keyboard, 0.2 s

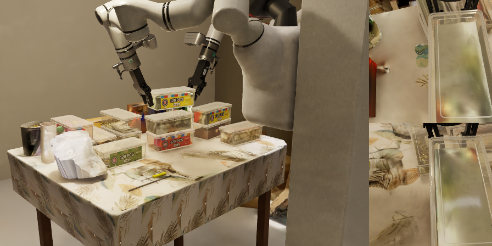R 26 274 1414, -36 91 -22, -52 0 85, 30. L -127 272 1316, 30 90 32, 53 12 -84, 30. Camera 451, 0 26 97, 100 0 0

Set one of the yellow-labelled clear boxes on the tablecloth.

R> s1 L> d1 s1
